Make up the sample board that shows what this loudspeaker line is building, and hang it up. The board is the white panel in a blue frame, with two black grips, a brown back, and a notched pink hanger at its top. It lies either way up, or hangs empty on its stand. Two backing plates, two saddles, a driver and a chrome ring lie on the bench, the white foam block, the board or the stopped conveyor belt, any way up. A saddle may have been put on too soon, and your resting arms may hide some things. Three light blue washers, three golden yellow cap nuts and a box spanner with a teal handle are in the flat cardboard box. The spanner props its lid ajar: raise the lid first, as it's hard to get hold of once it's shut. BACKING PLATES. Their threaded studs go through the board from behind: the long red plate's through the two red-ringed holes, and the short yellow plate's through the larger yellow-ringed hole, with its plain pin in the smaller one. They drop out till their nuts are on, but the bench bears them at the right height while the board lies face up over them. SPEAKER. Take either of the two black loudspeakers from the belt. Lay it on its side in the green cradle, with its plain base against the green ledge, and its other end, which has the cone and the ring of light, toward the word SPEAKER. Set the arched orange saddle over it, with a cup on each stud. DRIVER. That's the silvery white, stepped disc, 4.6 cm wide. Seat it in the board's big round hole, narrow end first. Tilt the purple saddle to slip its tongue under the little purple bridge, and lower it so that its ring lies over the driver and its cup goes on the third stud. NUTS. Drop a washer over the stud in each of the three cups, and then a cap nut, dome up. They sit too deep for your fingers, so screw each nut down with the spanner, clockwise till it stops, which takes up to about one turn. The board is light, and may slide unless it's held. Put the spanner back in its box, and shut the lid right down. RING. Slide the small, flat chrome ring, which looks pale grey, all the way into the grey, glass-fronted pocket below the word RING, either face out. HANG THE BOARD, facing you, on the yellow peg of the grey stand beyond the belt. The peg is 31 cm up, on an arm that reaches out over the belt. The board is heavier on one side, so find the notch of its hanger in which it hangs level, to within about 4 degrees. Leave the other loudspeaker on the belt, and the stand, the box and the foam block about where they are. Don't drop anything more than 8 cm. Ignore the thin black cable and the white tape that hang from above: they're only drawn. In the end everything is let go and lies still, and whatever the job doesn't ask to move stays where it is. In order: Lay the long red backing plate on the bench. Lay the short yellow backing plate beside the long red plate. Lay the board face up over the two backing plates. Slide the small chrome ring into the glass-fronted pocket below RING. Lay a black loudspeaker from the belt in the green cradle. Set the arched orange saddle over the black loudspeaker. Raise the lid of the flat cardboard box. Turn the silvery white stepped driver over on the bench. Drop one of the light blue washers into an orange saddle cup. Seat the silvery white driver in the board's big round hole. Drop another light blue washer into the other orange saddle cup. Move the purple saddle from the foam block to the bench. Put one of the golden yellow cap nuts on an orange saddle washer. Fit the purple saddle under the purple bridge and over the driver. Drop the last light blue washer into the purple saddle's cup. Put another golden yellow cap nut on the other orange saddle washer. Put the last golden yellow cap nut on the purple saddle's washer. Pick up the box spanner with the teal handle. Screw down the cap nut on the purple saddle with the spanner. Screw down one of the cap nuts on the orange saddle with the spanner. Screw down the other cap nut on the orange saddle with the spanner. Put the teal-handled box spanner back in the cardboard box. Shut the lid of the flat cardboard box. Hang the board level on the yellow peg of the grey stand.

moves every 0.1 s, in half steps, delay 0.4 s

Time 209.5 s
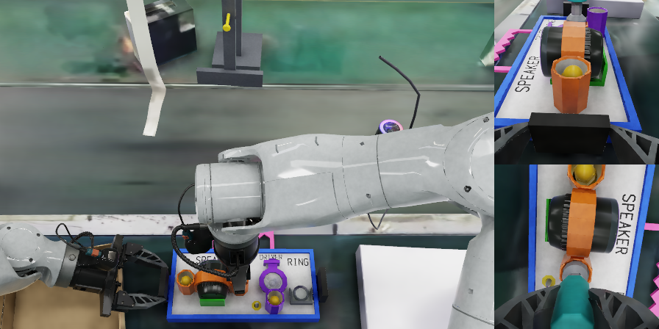C554 R501688324501600499501501600025e566586308 L465706325587550498499499400056e391608283

hold
hold
hold
R500500500500514500500
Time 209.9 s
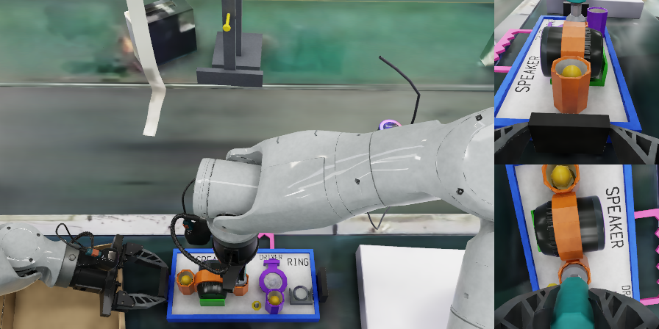C554 R500688324500600500517500598025e563582306 L465706325587550498499499400056e391608283

R500500500500528500500
R500500500500530500500e462462475
R500500503500530500500e452456468
R503500503501524499500
R501500501501516499500
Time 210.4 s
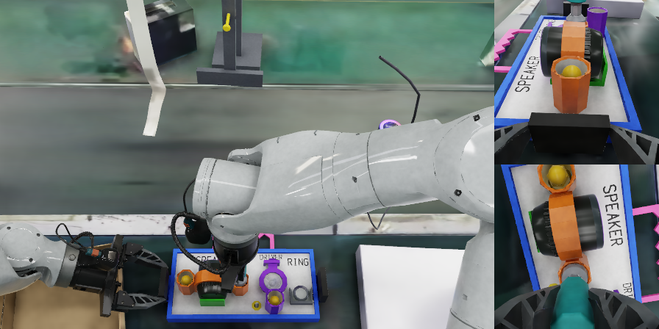C554 R500688324500600500524500597025e562580304 L465706325587550498499499400056e391608283

R503500500501508499507
Re486490491
Re488492492
hold
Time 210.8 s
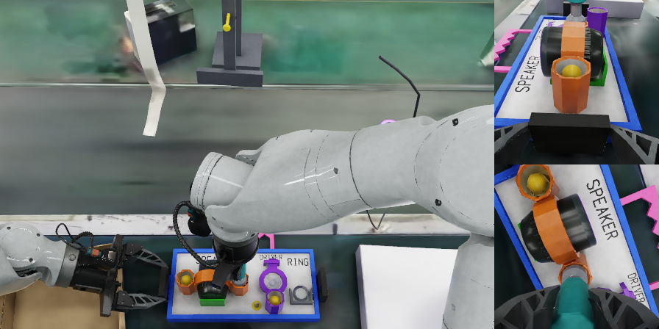C554 R500688324500600500542500591025e555574300 L465706325587550498499499400056e391608283

hold
hold
R500500500500500500519
R500500500500500500519
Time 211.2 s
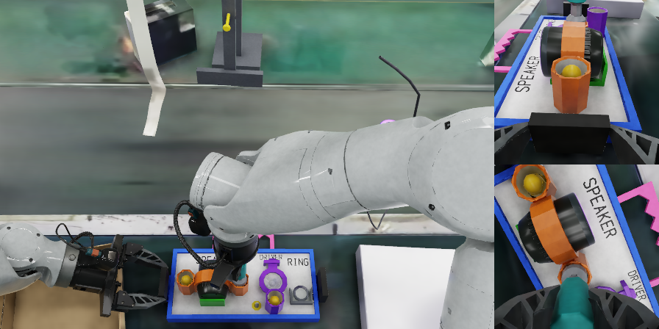C554 R500688324500600500544500590025e554572299 L465706325587550498499499400056e391608283

R499500501500498500513
hold
hold
hold
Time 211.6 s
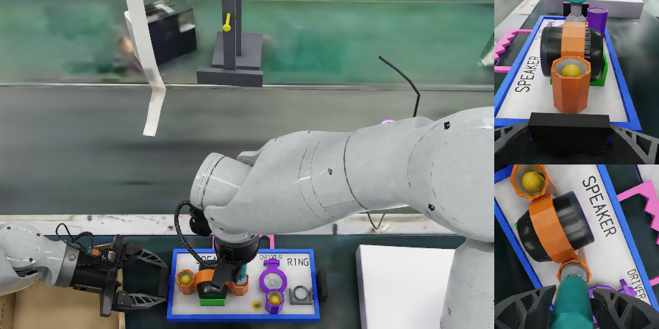C554 R501688324500600500545500590036e554572299 L465706325587550498499499400056e391608283

hold
R500498497499474499500
R503496497499450499500
R503496495496432498500
R509498492495420497500e507502502
R506500492493412498500e491488490
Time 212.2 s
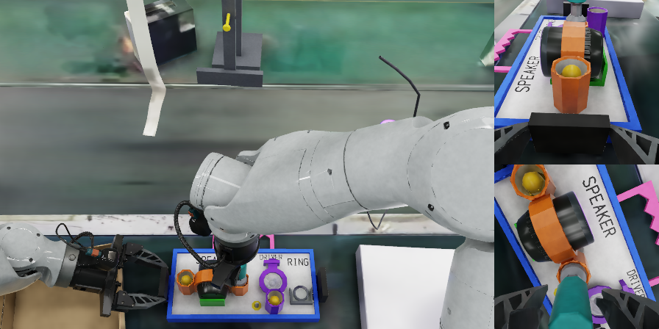C554 R501688325501600500540499592044e554573299 L465706325587550498499499400056e391608283

R513498499497410497500
R507498502499414499500
R504498502499416499500
R501500501499416501500e514508506
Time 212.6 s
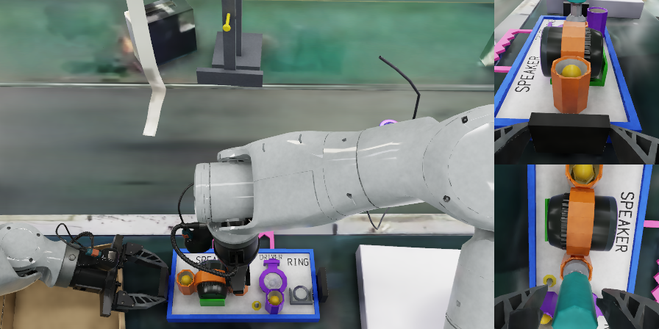C554 R502687324502600499490501599044e558576302 L465706325587550498499499400056e391608283

R500500500499416501500e523514511
R496502493494416503500
R497500494496414501500
R500500497497416500500
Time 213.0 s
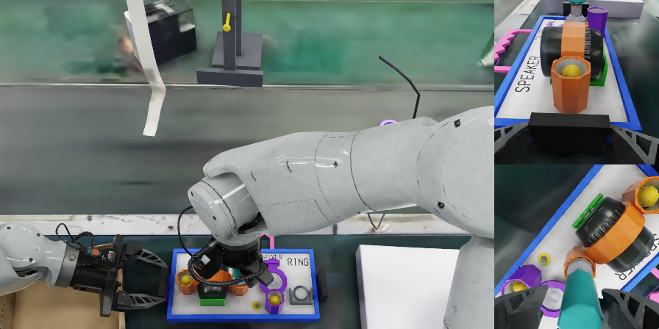C554 R502687325503600500431502573044e556574300 L465706325587550498499499400056e391608283

R502500496496416501500e530526516
R499500496497426503500e536532522
R496502496497438503500
R490502498498454504500
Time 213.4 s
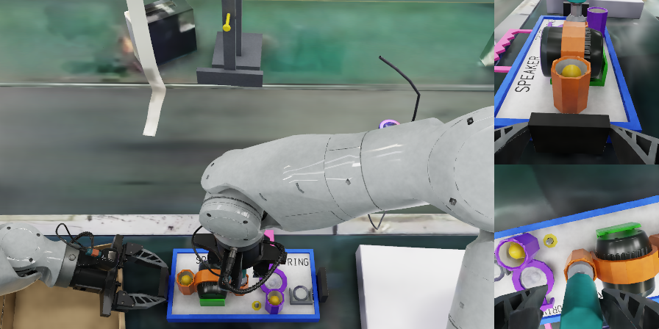C554 R502687324503600500402503518044e559576301 L465706325587550498499499400056e391608283

R489502502500470506500
R491500502501486504460
R497500500500496503460
R499500499500500500470e507508505
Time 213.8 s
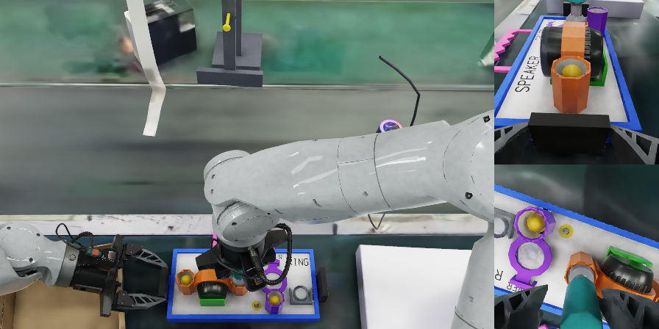C554 R502687324502600500406502467044e564579304 L465706325587550498499499400056e391608283

R500500500500500500477
R501500499500500500477
R501500499500500500477
hold
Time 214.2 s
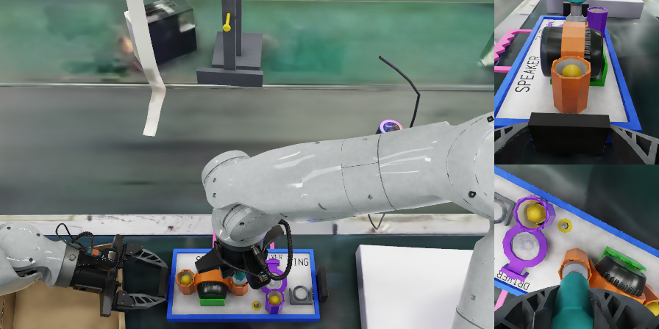C554 R500687325500600500409500458024e565581305 L465706325587550498499499400056e391608283

hold
hold
hold
R501502499499520499507
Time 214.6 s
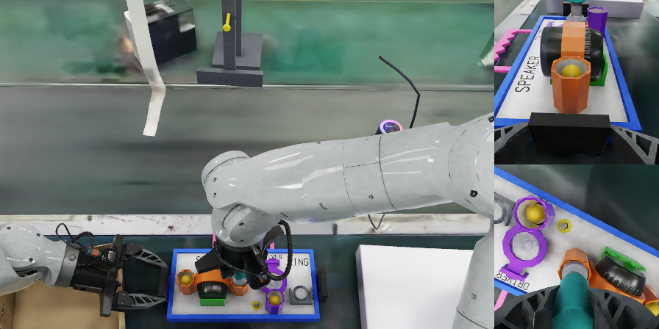C554 R500687325500600500409500458024e566581305 L465706325587550498499499400056e391608283

R503502500499540499500
R504502499499556499500
R506502500500564497507
R504502502500566497500e505514509
R504502504503568497507e512520513
R504502504501570499500
R503502503501568499500
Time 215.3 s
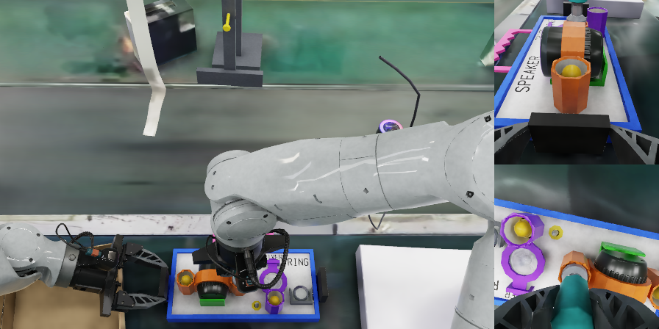C554 R500687324500600499401500489026e565581305 L465706325587550498499499400056e391608283

R503502503501566499500
R504502504501566499500e513524512
R504504504501568499500e517532517
R505504503501570499500
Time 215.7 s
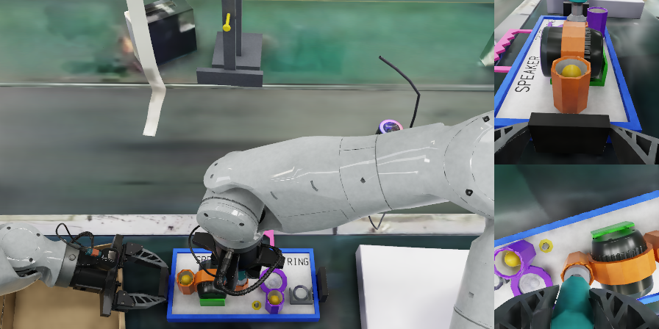C554 R501687324501600499408501538026e565583306 L465706325587550499499500400056e391608283

R508504503501570499500
R508504500500568497500
R502502496499566499500
R500502494499568499500
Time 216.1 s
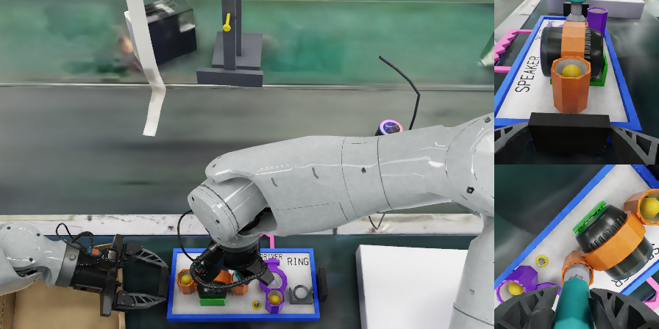C554 R501687324502600500437501577027e567587308 L465706325587550499499500400056e391608283

R500502497500560500500
R504502502501556499500
R503502506503540500500e474462480
R498502507503524500500e473466481
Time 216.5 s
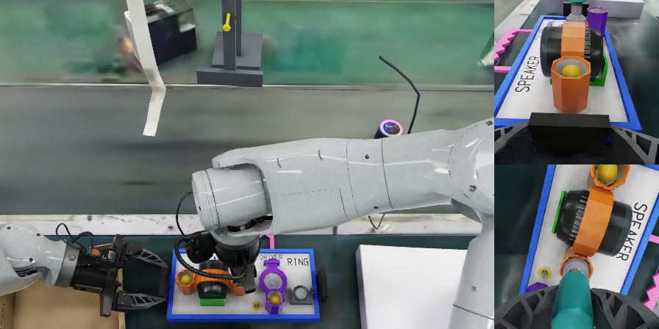C554 R501688324502600500481501598026e569590310 L465706325587550498498500400056e391608283

R501502507503512500500
R503500506
R501500504
R501500504
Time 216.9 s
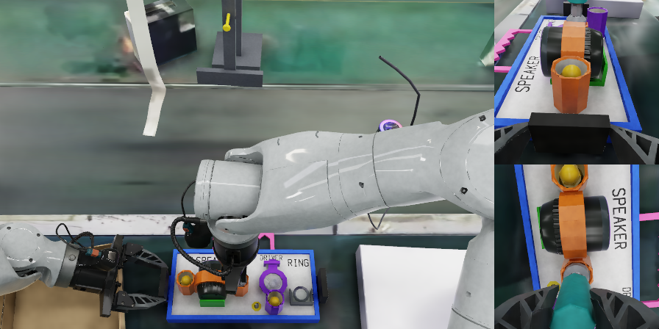C554 R500688324500600499514501599026e565583306 L465706325587550498498500400056e391608283

R501500504
R501500504
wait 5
R501500501501510499500
R500500500501522499500
R499500501500526500500e465464475
R500500503500526500500e458458471
R505498503501520499500
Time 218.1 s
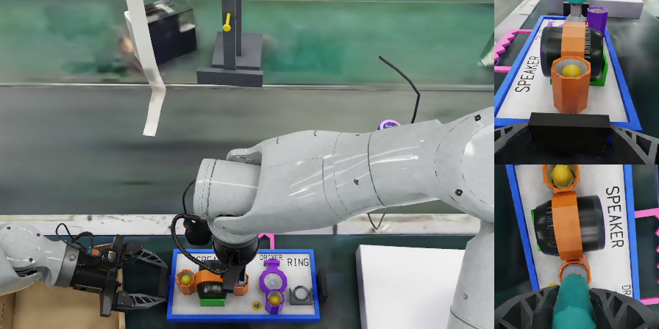C554 R501688324500600500519500598026e562580305 L465706325587550498498500400056e391608283

R504498502501512499500
Re480484486
Re482488489
hold
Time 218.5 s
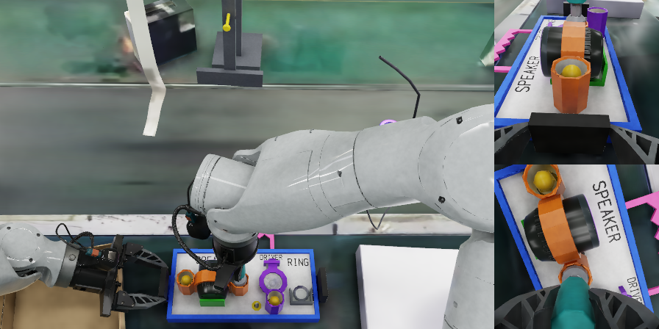C554 R500688324500600500537500593024e557575301 L465706325587550498499499400056e391608283

hold
hold
R500500500500486500490
R500500500500472500490
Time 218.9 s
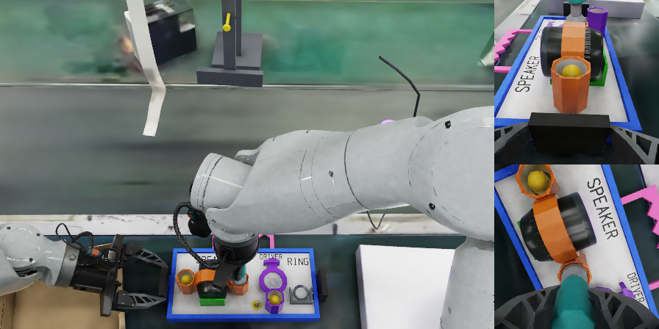C554 R501688325500600500540500592024e554573299 L465706325587550499499500400056e391608283

R499492499500482500490e492490491
R500484497e479474476
R500468500
R500458500
R500448500
